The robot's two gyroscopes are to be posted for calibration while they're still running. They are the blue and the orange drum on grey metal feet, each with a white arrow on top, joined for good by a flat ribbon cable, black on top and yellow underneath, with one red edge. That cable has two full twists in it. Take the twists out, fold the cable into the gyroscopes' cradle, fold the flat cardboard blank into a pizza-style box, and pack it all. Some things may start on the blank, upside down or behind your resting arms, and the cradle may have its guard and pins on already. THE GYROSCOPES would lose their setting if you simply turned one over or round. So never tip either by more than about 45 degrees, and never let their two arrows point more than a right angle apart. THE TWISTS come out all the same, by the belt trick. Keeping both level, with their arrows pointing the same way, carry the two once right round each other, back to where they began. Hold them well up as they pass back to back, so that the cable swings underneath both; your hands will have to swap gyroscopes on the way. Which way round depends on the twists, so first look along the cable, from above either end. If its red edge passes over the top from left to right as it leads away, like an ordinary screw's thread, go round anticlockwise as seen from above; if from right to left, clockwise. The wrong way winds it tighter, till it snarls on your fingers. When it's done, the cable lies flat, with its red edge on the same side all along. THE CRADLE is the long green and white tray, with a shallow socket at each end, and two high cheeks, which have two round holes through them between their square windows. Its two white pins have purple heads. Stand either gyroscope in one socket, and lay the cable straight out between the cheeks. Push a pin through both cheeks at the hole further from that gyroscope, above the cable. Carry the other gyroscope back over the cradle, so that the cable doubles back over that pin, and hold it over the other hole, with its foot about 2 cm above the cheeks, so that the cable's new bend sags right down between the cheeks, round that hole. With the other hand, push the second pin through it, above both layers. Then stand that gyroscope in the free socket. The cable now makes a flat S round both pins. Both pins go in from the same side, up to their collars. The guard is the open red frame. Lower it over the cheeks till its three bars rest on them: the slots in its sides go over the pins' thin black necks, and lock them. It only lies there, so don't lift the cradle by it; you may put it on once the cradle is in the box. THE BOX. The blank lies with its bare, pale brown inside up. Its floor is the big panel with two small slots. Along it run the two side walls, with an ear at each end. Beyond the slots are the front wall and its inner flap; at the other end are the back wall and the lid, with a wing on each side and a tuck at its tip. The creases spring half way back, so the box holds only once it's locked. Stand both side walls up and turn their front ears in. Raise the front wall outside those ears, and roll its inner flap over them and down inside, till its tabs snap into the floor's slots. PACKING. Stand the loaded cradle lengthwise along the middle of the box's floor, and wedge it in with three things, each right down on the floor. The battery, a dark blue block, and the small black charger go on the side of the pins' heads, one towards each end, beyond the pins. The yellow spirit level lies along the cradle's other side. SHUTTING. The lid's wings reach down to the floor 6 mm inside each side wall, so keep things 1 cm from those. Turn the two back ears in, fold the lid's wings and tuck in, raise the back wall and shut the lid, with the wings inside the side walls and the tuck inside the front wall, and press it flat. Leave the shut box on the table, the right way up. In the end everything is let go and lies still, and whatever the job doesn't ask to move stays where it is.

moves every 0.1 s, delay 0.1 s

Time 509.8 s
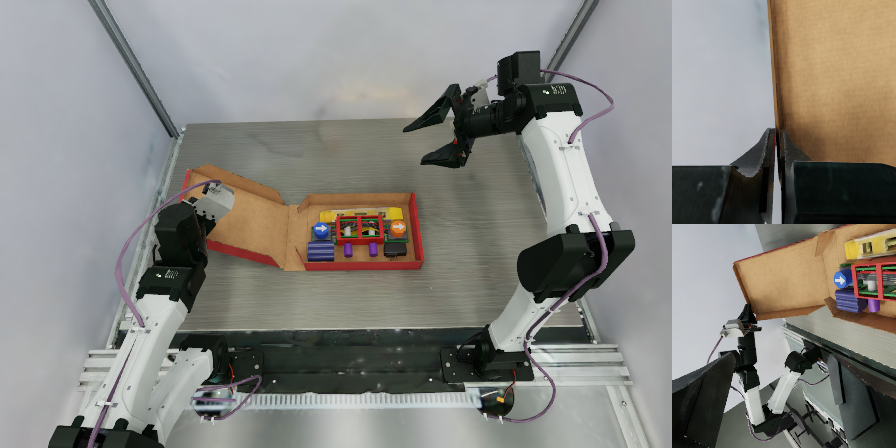C560 R542631372426557535549582472075 L415659351469535588564576492004

R495498499 L521457507513506517500
R494498500 L525457507513506517500
R494498500 L527458506512506516500
R494497499 L526458505512505515500
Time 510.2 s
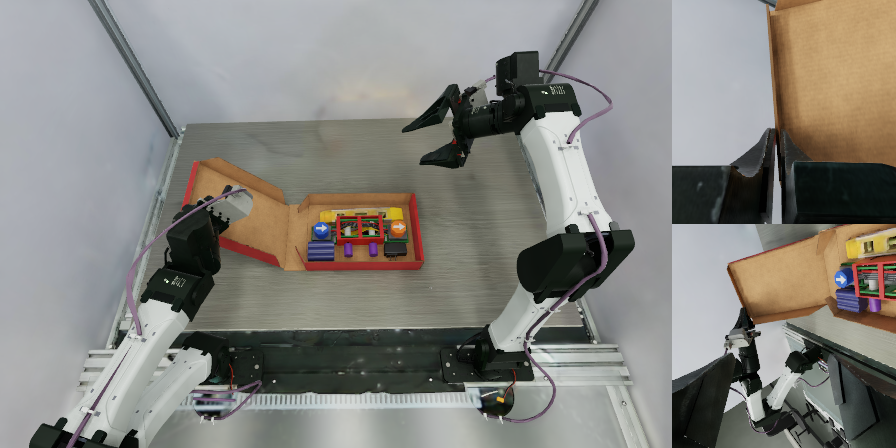C560 R542631372425557535549582471075 L424652351473525593550586491004

R494497500 L529457505512506515500
R494497500 L531456504512505515500
R495497500 L528457504512504513500
R494497500502500498500 L530456504512504512500
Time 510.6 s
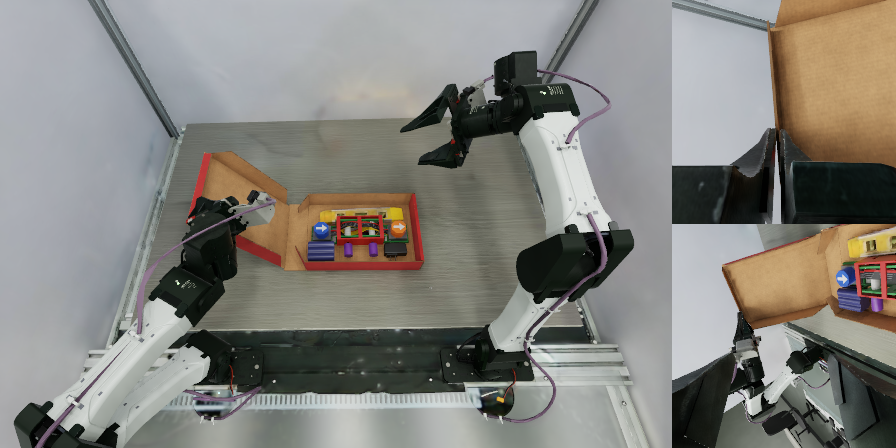C560 R541631372425556535549582472075 L436646352483518597534593488002

R494497500502500498500 L527454503512502512507
R494497500503500498500 L519448501515498509500
R494497501503500498500 L518443500517495508500
R494497501503500498500 L518441499518494507507
